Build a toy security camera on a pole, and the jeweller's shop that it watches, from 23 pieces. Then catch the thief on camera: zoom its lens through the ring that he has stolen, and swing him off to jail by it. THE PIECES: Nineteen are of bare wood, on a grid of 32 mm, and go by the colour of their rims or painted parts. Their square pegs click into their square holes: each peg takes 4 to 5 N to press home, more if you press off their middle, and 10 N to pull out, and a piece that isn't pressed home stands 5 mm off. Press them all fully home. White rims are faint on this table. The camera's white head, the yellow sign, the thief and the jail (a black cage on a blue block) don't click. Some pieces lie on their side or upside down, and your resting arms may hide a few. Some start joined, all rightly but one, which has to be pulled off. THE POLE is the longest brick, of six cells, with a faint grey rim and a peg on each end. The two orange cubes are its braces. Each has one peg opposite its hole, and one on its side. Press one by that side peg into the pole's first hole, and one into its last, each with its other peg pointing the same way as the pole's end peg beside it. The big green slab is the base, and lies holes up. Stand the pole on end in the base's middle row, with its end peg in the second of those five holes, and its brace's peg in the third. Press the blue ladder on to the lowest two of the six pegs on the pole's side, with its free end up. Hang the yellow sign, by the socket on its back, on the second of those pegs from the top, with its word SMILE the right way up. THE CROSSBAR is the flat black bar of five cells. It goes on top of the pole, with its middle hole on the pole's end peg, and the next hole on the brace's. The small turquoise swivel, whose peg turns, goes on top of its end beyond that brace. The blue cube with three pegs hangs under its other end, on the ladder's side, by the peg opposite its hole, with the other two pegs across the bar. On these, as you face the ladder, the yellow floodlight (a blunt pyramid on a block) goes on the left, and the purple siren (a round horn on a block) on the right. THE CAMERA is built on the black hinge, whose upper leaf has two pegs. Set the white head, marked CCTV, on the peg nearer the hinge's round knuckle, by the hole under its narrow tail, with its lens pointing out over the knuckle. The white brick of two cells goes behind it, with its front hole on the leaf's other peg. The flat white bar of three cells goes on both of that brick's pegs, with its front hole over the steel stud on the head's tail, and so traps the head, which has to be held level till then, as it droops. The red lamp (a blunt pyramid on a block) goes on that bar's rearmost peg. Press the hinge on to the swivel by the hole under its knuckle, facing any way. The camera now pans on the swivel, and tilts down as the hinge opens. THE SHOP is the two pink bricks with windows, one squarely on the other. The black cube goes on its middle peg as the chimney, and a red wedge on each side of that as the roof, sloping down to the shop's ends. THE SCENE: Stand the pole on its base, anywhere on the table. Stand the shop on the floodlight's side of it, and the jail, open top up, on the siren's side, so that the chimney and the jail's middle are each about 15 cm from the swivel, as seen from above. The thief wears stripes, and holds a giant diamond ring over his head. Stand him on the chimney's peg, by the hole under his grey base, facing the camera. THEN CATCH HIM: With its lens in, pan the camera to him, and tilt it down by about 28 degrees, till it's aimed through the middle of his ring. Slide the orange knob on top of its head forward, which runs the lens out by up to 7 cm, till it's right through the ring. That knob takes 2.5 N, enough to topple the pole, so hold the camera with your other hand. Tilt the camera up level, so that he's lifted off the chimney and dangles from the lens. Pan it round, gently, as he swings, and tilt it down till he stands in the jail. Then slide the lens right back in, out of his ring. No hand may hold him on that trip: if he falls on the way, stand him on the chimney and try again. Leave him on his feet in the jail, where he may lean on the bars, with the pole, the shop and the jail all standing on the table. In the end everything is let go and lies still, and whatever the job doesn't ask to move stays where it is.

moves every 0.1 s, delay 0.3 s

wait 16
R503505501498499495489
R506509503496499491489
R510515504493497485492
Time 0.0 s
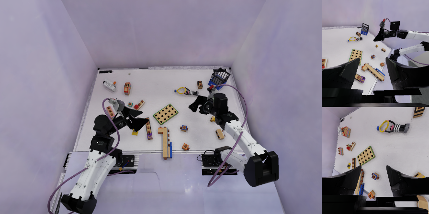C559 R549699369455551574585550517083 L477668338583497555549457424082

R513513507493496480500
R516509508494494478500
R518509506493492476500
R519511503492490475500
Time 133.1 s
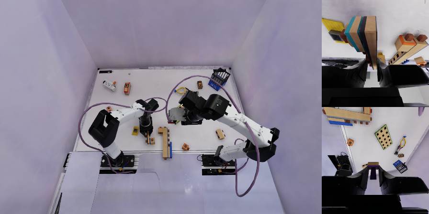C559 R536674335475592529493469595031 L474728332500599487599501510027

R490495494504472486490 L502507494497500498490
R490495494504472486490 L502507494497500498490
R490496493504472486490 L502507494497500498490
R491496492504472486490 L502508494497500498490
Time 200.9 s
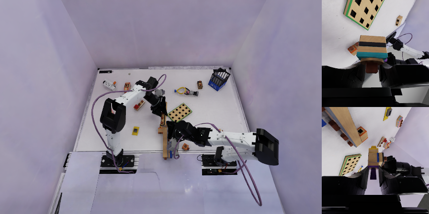C559 R507707341434562543431427499031 L503707356565572476574433498034

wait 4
R500500501500501501532
R500500501500501501532
R499500500500500501530
R501504498 L500499501500500500469
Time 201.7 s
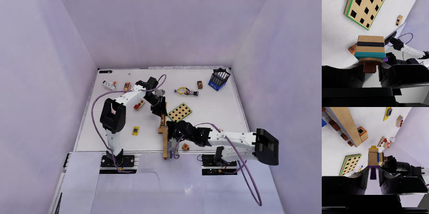C559 R507707341434562543431427499031 L503707356565572476574433498033

R502507497498499498500 L499499501501501500469
R502508496498499497500 L499499500501501499469
R502509496497499497500 L499500501
R506508494497499496500 L500499500
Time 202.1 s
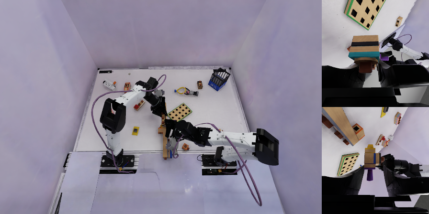C559 R507704343433559545434425498061 L503707356565572476575434501031

R510507493497499495500
R515507490496500494500
R519509488496500492500
R520509487495500491500
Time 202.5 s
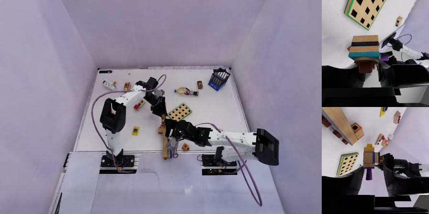C559 R507704343433558546434425498061 L503708356565572476575434501031

R520510486495499491500
R519510484495499492500
R519510483494499492500
R519507481494498493500
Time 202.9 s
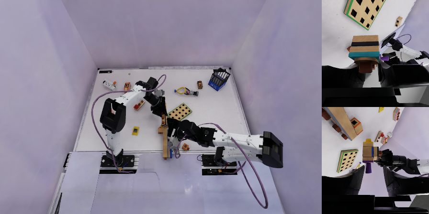C559 R510700342433556548435424498061 L503707356565572476575433502031

R520506480494498494500
R520505481494499494500
R519507482494499494500
R514513486493499493500
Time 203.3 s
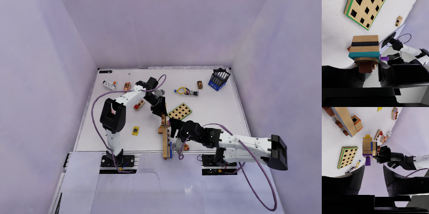C559 R514695339432555548435424496061 L503707356565572476574433500031

R511520490493499492500
R508524491493500492500
R506524492493499492500
R506522492493499493500
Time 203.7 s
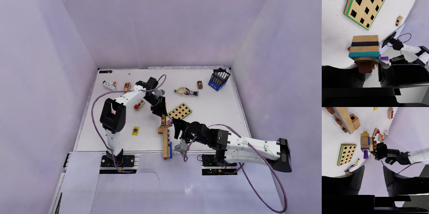C559 R517690336430553548437422495061 L503707356565572476574433500031

R505522492493499493500
R505522493493499493500
R505521493493499493500
R505521493493499493500
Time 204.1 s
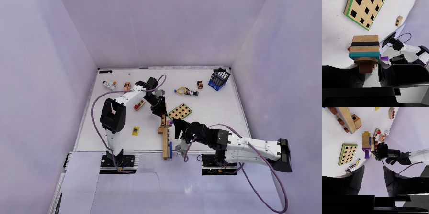C559 R518690336431554548437423495061 L503707356565572476574433500031

R505521493493499493500
R505521493494499493500
R504520493494499494500
R504519493494499494500
R503518494495499495500
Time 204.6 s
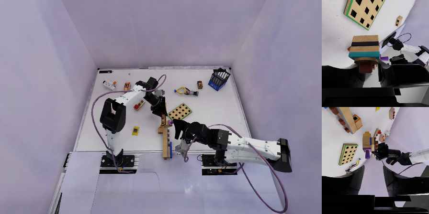C559 R518691336431555547436423496061 L503707356565572476574433500031

R503517494495499495500
R503517494495499495500
R503517494495499495500
R503517494495499495500
R503517494495499495500
R503517494495499495500
R502516494495499495500
R501513495496499496500
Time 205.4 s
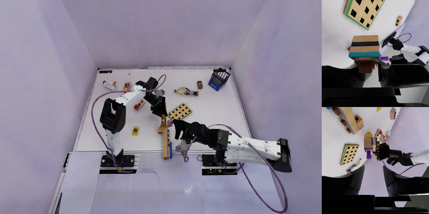C559 R518692336432556547435424497061 L503707356565572476574433500031

R500510496497499497500
R500506497
R500505497
R499504497
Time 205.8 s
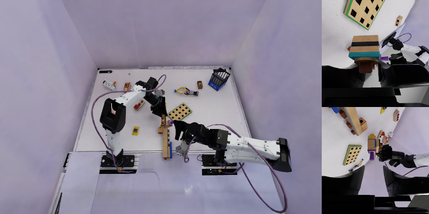C559 R519694335434559546433426499061 L503707356565572476574433500031

R499504497
R499504497
R499504497 L485504503501499505490
R499504497 L471508505503499510490
R499504497 L457510505504499515490
R499504498 L446513506506499519490
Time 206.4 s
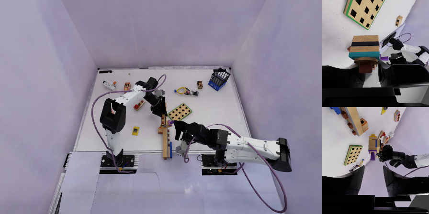C559 R519695335434560546433426500061 L503707356565572476574433500031

R500504499 L441516505506500521490
R500503499 L439517500504502522490
R501503500 L438518495502503523490
R501503500 L437518491500503523490
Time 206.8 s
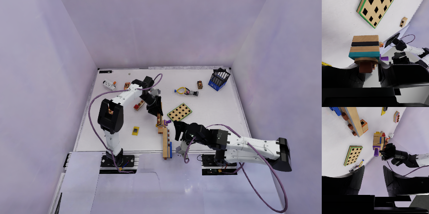C559 R519695335434560545433426500061 L495707357559578479579439500031

R501503500 L449517491499503520490
R501502500 L448515488498504519490
R501502500 L447515487497505520490
R501502500 L440515484497505521490
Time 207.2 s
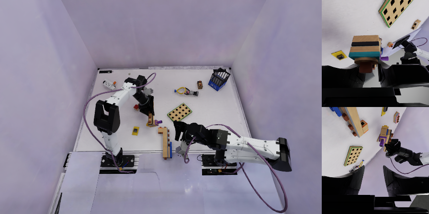C559 R519695334434560545432426500061 L481709358547586482588452497031

R501502500 L449514486497505519490
R500502500 L448516484496506519490
R500502500 L448518482495507519490
L442521479493507520490
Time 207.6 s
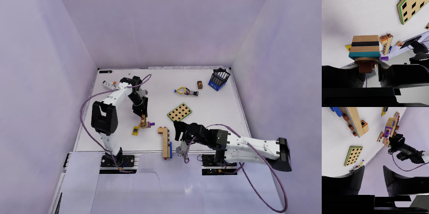C559 R519695334434561544432426500061 L469710356536592481593463495031

L450518482493506518490
L449516480493507518490
L449515478492508518490
L443517473491509519490
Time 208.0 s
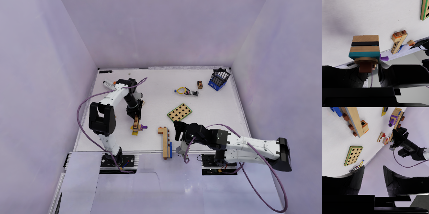C559 R519695334434561544432426500061 L458713353524595478596474493031

L440515470489509519490
L439513468488510519490
L446510471489510518490
L447511469488511517490
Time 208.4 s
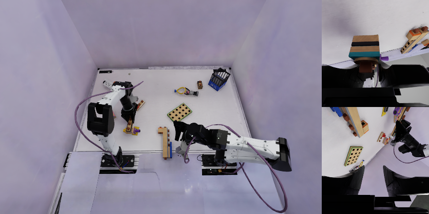C559 R519695334434561544432427500061 L447717349513596474598484490031

L448512468487512517490
L457510473488510514490
L464517480490508513490
L472522487493507510490
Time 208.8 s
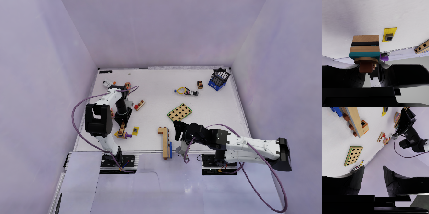C559 R519695334434561544432427500061 L437720344503595469599492486031

L477523488493506509490
L479524489493505508490
L482523490493505508490
L483523489492504508490
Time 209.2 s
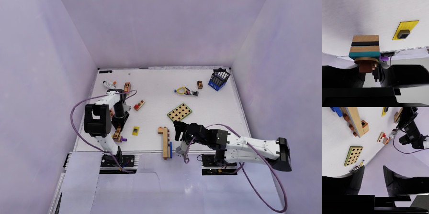C559 R519695334434561544432427500061 L429724339495593464598498481031

L483519489491504507490
L484516489492503507490
L484515488492503507490
L484516486491503507490
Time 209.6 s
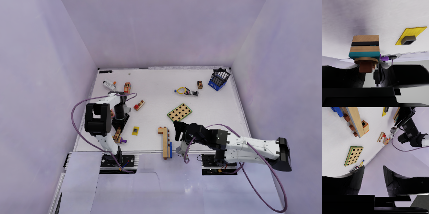C559 R519696334434561544432427500061 L428729339493593465598499479031

L484513486491503507490
L484513486491503507490
L484514486491503507490
L484513486491503507490
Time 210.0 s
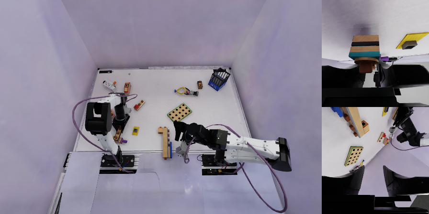C559 R519696334434561544432427500061 L428732339493594465598499479031

L485513486491503507490
L484513486491503507490
L484513486491503507490
L485513486491503507490
L485513486491503507490
L484513486491503507490
L484513486491503507490
L492506493496501504490
L500499500500500500490
L499500500500500500540
L498500500500500501540
L496501499499501502537
L494501498498501503500
L493502498498501504500
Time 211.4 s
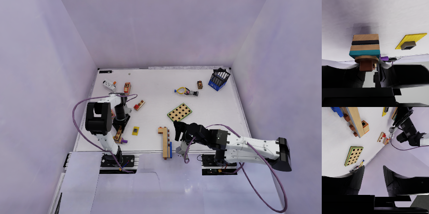C559 R519696334434561544432427500061 L429732339495594466598498480049

L492502498498501504500
L492501498498501504500
L492496497497502504500
L492490496496502505500
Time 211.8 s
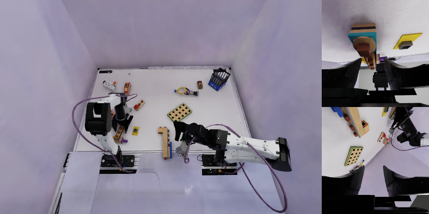C559 R519696334434561544432427500061 L430732340497594467598496480070

L492483495495502505500
L492477494493502505500
L492475494493501505500
L492474493493501505500
L493474496494501504500
L494473499495501504500
